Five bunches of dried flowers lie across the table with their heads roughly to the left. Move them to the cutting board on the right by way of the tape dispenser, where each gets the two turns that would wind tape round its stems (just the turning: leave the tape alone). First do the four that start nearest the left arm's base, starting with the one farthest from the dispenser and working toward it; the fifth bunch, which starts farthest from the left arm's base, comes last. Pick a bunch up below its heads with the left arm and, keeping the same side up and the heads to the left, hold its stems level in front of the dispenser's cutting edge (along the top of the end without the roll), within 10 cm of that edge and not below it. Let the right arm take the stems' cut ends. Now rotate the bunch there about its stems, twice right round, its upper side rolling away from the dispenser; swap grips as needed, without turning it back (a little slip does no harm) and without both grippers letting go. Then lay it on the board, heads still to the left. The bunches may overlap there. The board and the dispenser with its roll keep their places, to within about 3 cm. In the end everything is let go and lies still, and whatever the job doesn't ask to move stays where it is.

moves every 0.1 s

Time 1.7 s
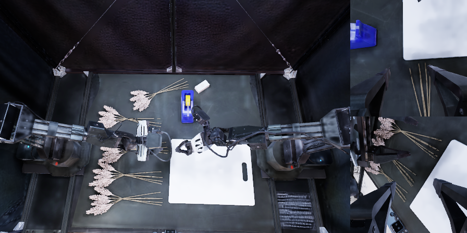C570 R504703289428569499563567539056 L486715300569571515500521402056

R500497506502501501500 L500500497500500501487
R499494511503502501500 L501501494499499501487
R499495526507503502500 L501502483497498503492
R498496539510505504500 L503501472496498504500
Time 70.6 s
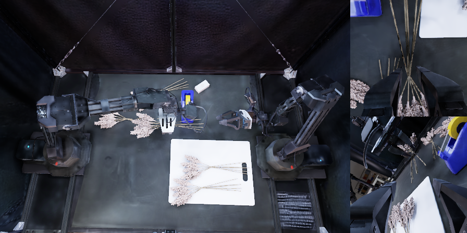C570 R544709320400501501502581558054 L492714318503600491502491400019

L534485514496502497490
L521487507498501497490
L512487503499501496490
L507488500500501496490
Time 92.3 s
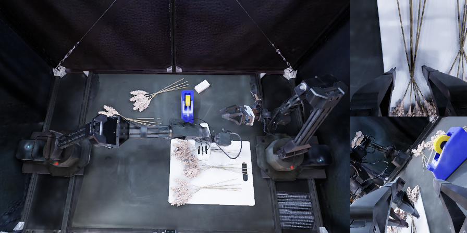C570 R548709328401501512508579561054 L533735296528596494497495400038

R501500499493500501500 L499502501
R500500497 L499502500
R500499497 L499502500
R500499497 L499502500
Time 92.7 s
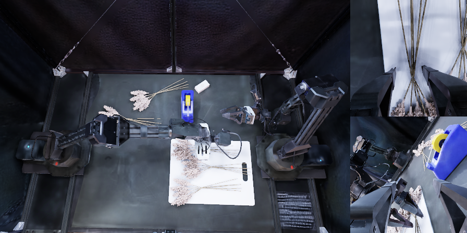C570 R548709328401501513508582557054 L533736296528596494497495400038

R499500496
R499499496
R499499497
R499499498
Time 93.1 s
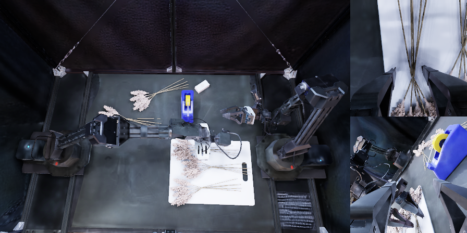C570 R548709328401500513508582557054 L533736296528596494497495400038

R499500498
hold
hold
hold
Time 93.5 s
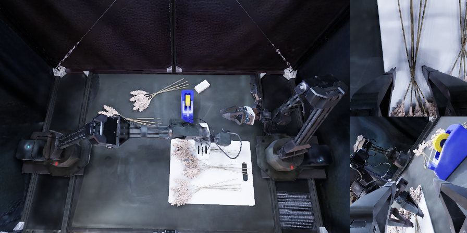C570 R548709328401500512507581558054 L533736296528596494497495400038

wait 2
L500494500
L499490499
L501476500
L503462500
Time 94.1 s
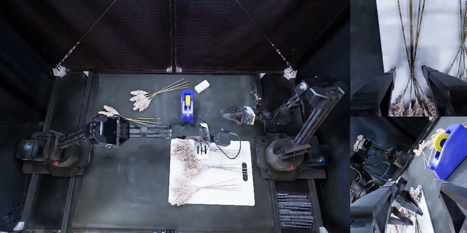C570 R548709328401500512507581558054 L531735296525597494497495400038

L486452509500500497500
L467448517500499496500
L444457529501500498500
L429470535
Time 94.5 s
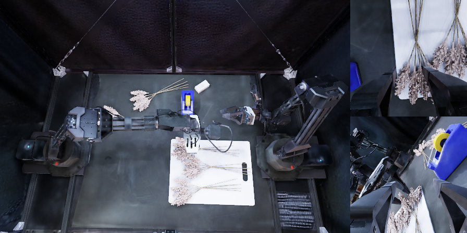C570 R548709328401500512507581558054 L521723301526597494496495400038

L420482536502502502500
L418488536503502504500
L417494535504503507500
L417496534505504507500
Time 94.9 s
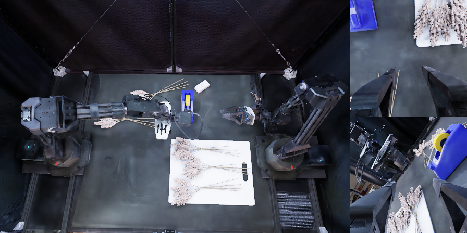C570 R548709328401500512507581558054 L488718315519598497492499400038

L416502535505505508500
L417504535505504508500
L418511534504503507500
L420516533504503506500
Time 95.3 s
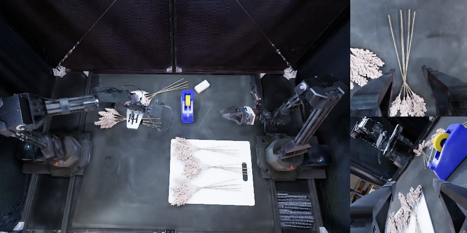C570 R548709328401500512507581558054 L458720328511599502486504401038

L437530526503502505500
L453541519502501504500
L475541508
L489536502
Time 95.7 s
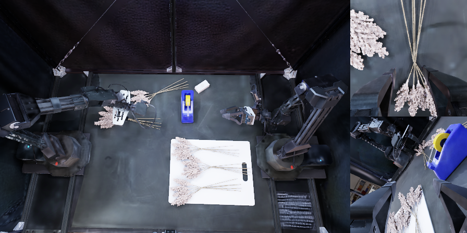C570 R548709328401500512507581558054 L444729334508600505484507401038

L495524499
L497514499
L496508499
L496506499
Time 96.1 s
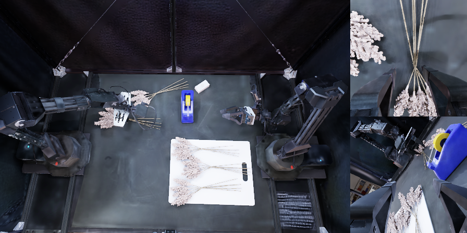C570 R548709328401500512507581558054 L444734334508600506484507402038

L497506498
L497506498
L498504499
L499503499
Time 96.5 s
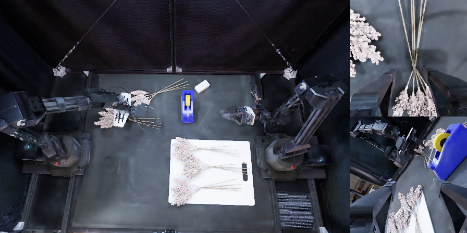C570 R548709328401500512507581558054 L443735334507600505484506401038

hold
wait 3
L501501496
L502502493
L503505493500499500500
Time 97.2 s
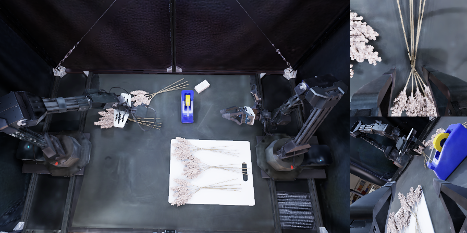C570 R548709328401500512507581558054 L443736333506600505484506401038

L504507494
L503508496
L501507497
L501506498
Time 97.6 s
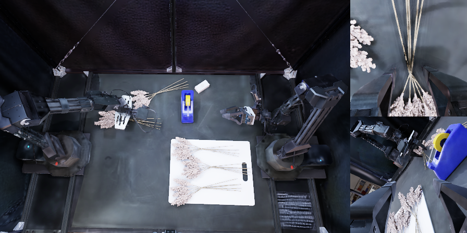C570 R548709328401500512507581558054 L443738332506600505485506401038

L501505498
L501505498
L502505498
L502505498500500500462
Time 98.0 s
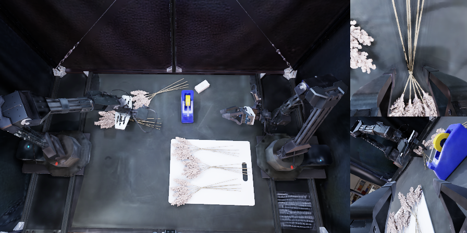C570 R548709328401500512507581558054 L444739332507600505485506401032

L502505498500500500462
L500504499500500500476
L500504499500499500482
L500504499499500501482
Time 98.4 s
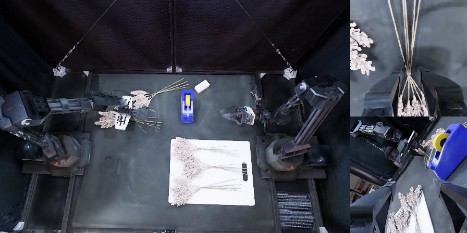C570 R548709328401500512507581558054 L444739332507600505485506401019

L500504498499500500482
L500494498
L503482498
L521461494499499501490
L543444493499499499490
L567443487498498498490
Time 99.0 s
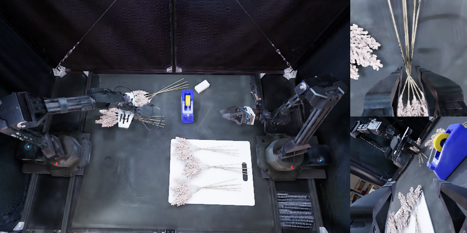C570 R548709328401500512507581558054 L451727330504600503487503401019

L579448484495496498490
R496500493500497500500 L587460481493495499490
R492500486500494500500 L589467480492494499490
R489500480500491500500 L582474482493494499490
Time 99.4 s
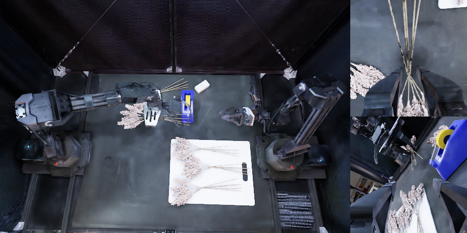C570 R546709325400500508505581558054 L480716325504600495494495400019

R489500479500491499500 L573478483493494499490
R493500486500494499500 L554483487494496498490
R497499493 L540484490496497497490
R499499498 L523487494498498497490
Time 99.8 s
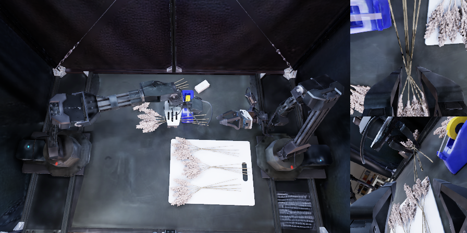C570 R544709321400501502502581558054 L497713322503599488500488401019

L513487495499499497490
L507488496
L506489497
L505488497501501497490
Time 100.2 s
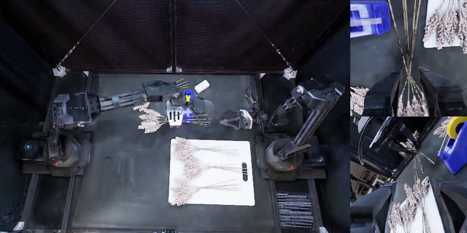C570 R544709320400501501502581558054 L498713321503599487501487401019

L505489497501500497490
L505489497
L503491498
L502493500
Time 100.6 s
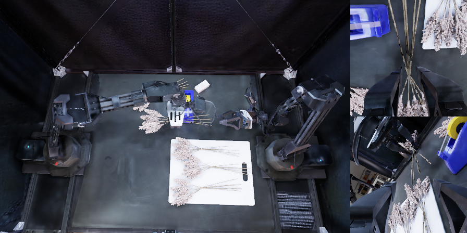C570 R544709320400501501502581558054 L499712321505599488501488401019

L501494500
L500496501
hold
hold
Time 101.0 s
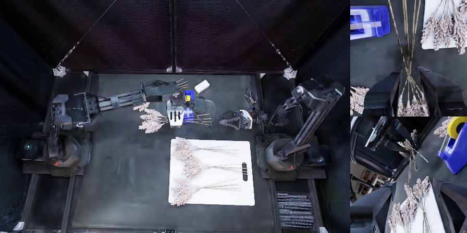C570 R544709320400501501502581558054 L499710321505599488501488401019

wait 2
R484502503478499502500
R468504505456497503500
R459503503450496503491
R460501503454498501491
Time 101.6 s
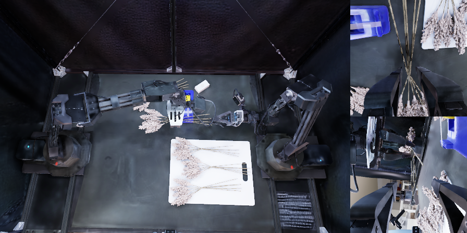C570 R534710320400499498499599510049 L499710321505599488501488401019

R473500504472500500485
R484499506489501500489
R494499507498502501486
R498498506500501501491
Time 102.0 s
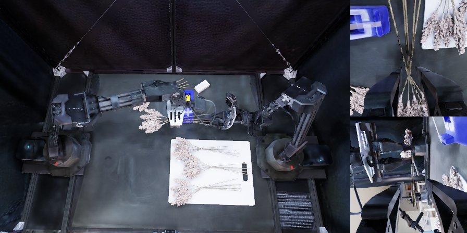C570 R529710320400500498500600492033 L499710321506599488501488401019

R499499504501501501495
R498499504
R498499503501500501472
R498499503501500501472
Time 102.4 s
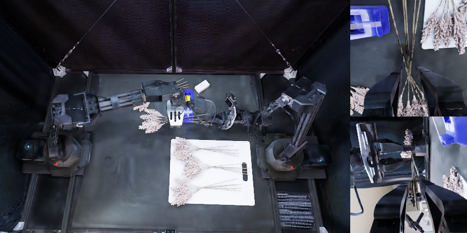C570 R529710321400499499499600491014 L499710321506599488501488401019

R498499503501500501486
R499499503
hold
hold
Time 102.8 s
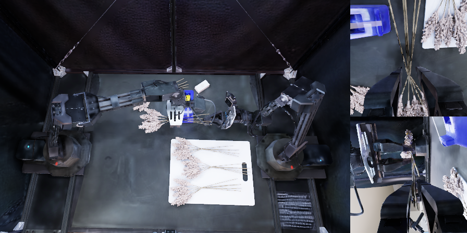C570 R529710321400499498499600492004 L499710321505599488501488401019

R500499502502501500496 L501501499500501500537
L501501498500501500537
R500499501510500500496 L501501498500500500530
R500500499517500500496 L500500498499500500510
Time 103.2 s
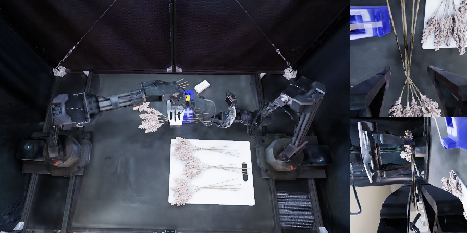C570 R528710321400499499499600500004 L499710321506599488501488401055

R500500500555502501496 L500502498483496491500
R500500500576502501496 L499502499484496491500
R501500500593502501496 L498503505474490485500
R501500501588502501496 L497502504481493490500
